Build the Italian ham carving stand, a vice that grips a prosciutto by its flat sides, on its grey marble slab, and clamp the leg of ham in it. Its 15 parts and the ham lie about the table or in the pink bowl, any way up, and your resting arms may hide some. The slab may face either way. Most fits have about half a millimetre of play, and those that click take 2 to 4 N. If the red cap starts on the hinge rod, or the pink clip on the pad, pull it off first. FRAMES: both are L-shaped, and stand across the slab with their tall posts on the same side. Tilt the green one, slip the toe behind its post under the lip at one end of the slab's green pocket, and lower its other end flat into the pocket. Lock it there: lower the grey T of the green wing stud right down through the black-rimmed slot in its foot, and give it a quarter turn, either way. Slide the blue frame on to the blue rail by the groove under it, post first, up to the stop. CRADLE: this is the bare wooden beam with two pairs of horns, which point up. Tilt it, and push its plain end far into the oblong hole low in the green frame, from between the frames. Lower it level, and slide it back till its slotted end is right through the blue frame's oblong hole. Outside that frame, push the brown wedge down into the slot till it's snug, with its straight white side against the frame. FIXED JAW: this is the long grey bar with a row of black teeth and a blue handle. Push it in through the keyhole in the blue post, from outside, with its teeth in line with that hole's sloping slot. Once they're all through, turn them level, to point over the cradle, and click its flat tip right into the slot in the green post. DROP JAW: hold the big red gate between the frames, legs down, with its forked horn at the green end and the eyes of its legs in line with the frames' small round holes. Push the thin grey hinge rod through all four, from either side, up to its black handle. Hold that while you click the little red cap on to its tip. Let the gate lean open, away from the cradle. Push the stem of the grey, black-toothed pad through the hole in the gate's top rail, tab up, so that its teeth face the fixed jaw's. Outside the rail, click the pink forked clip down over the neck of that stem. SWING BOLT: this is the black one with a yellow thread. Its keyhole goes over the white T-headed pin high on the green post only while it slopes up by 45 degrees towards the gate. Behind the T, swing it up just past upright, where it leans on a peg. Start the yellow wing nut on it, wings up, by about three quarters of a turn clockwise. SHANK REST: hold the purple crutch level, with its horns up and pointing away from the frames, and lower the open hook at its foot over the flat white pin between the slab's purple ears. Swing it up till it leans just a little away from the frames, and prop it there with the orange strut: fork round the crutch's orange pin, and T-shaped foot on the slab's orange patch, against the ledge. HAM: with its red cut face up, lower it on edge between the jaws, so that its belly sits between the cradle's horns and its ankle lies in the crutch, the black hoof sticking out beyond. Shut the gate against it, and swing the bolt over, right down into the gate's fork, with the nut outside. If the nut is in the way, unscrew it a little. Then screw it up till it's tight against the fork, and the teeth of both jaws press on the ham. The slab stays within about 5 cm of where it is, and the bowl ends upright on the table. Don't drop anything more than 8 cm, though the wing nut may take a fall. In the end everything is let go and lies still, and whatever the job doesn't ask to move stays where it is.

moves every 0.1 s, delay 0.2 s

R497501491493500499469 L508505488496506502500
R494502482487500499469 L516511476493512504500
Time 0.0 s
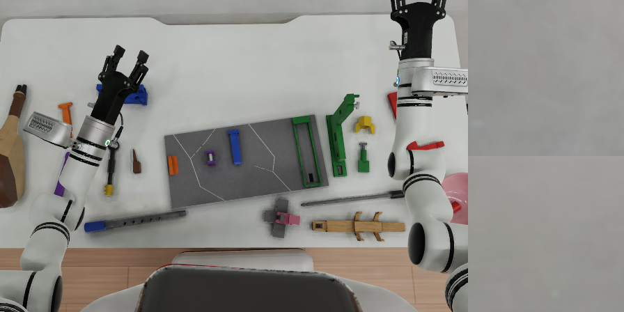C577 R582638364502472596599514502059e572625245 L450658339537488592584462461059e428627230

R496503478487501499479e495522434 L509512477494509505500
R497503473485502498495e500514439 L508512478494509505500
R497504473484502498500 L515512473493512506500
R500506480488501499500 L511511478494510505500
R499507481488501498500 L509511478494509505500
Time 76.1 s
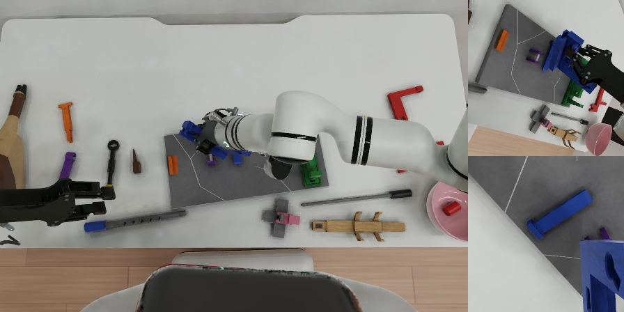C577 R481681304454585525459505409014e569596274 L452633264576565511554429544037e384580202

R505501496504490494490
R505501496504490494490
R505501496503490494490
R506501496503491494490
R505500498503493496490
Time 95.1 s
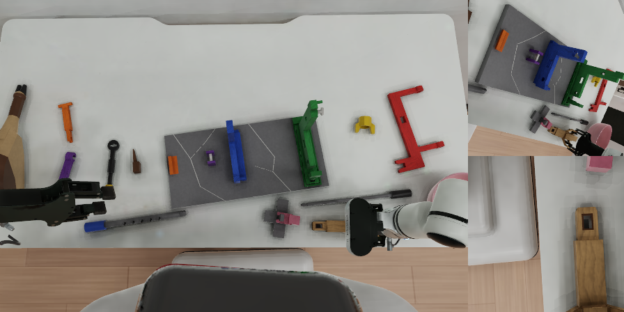C577 R574710257499600500502500600039e615596240 L452633264576565511554429544037e384580202

R499508499
R499507499
R498503499
hold
hold
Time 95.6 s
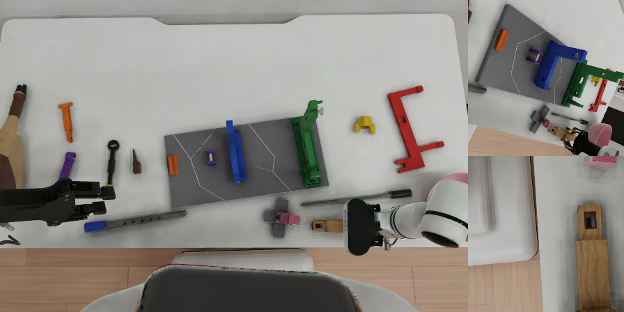C577 R574712257499600500502500600039e614599238 L452633264576565511554429544037e384580202

hold
R499501499500500500461
R499501500500500500461
R500500500500500500473
R500500500500500500475
R500500500500500500475
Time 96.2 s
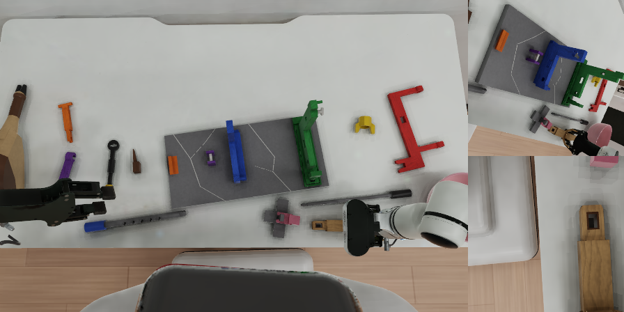C577 R574713257499600500502500600026e614598239 L452633264576565511554429544037e384580202

R500500500500500500475
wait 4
R494478503
R489457507500499501490
R478453521501497503490
R472460527500497503490
R468470527500497503490
R471478524501497503490
R472483521500498503490
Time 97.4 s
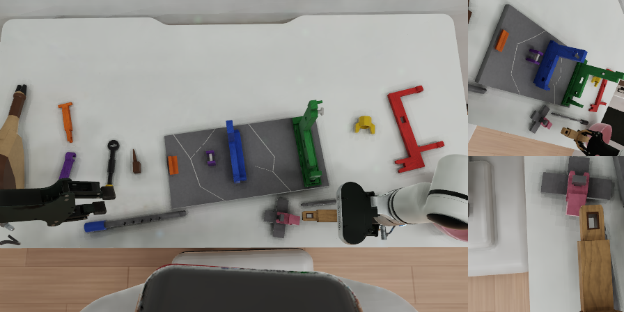C577 R564695264495600499499501600026e614592246 L452633264576565511554429544037e384580202

R482489514
R481492516500498502490
R476492518500498502490
R468489524501498504490
R479492514500498503490
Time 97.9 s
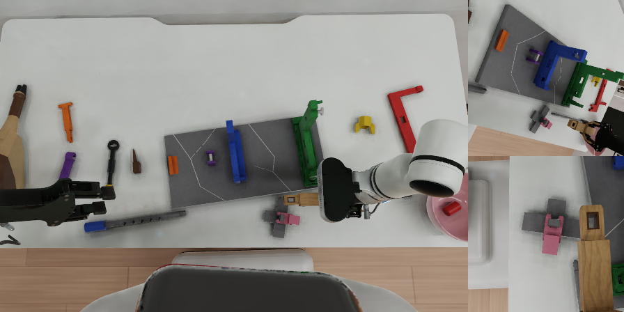C577 R553689272491600498496501600026e608590255 L452633264576565511554429544037e384580202

R480495515500498502490
R475496519500498502490
R467494524500498504490
R478495515
R479499515500499502490
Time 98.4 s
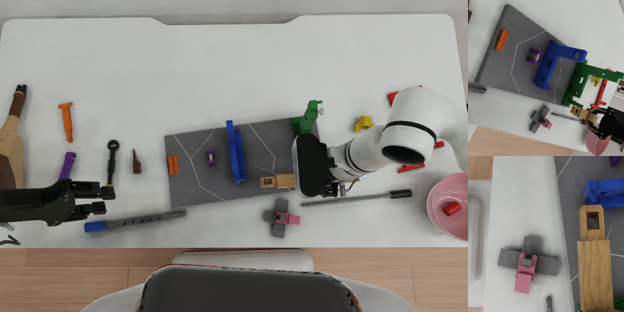C577 R540686281486599498493501600026e600591263 L452633264576565511554429544037e384580202

R474501518500498503490
R467501522500498504490
R477500514
R478504514500499502490
R475508518500498503490
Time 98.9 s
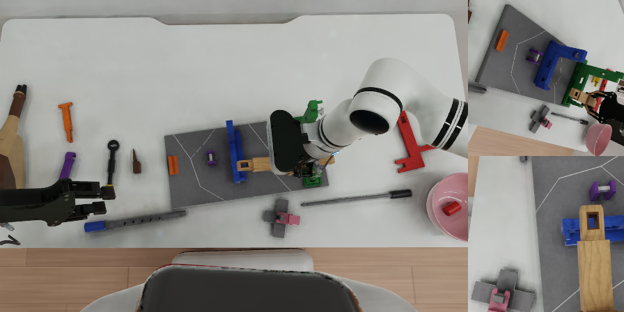C577 R529686290482598498490501599026e590593269 L452633264576565511554429544037e384580202

R471508520501498504490
R478505513
R486509508
R491513507500499499490
R494514505
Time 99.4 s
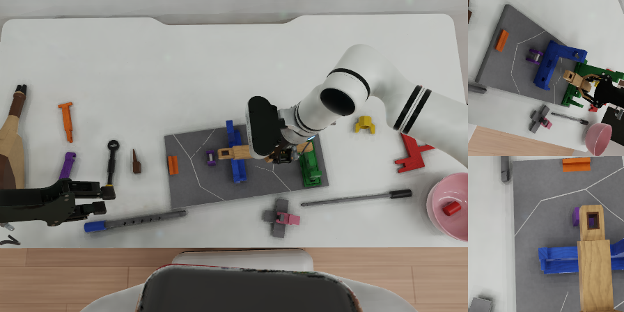C577 R519690297479598498487499599026e580596271 L452633264576565511554429544037e384580202

R495511504
R496509504
R496507504
R496506503500500499490
R497506503
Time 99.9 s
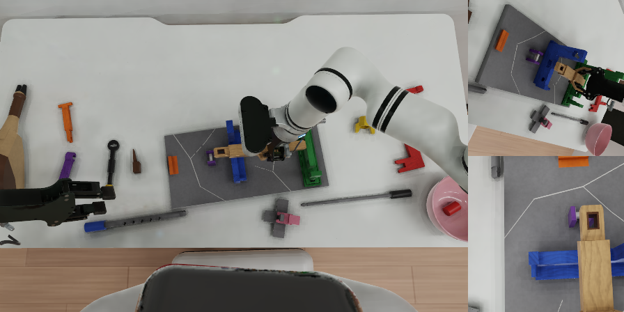C577 R517696299479598497487500599026e574598272 L452633264576565511554429544037e384580202

R497506503
R497505503
R498502502
R498500501
hold
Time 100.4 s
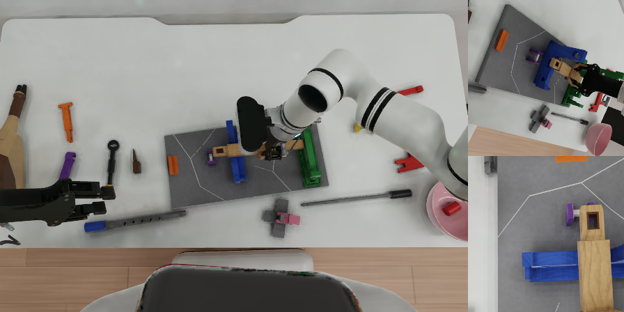C577 R516699301481598497487500599026e571600272 L452633264576565511554429544037e384580202

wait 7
R502500500501499499506
R504501500
R506502500
R508502502
R509502502500500498500
